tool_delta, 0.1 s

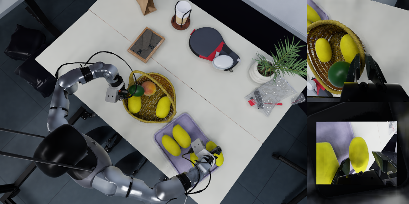R 267 1022 54, 49 78 38, 63 -62 47, 63. L -139 1001 301, 24 89 -38, -92 34 22, 11. Camera 1075, 0 96 27, 100 0 0

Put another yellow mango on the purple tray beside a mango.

R501497473505502503501 L500500500500500500489
